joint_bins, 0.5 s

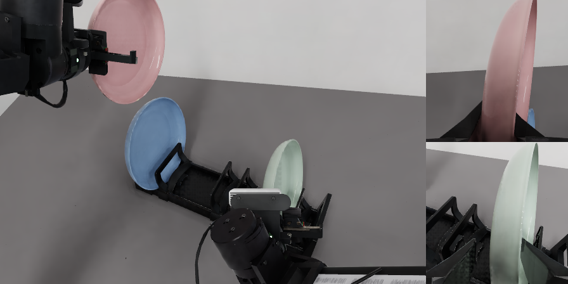R joints 57 90 38 17 51 22, 311 -75 126, 92 -1 -38, 4 -99 13, 41. L joints -20 75 77 -24 -17 -5, 416 219 346, 92 1 -40, -1 -100 -4, 10. Camera -45 -35 632, 69 10 -71, 15 -99 0

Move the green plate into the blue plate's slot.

154 110 129 84 149 156 152 90 130 110 142 96 108 0
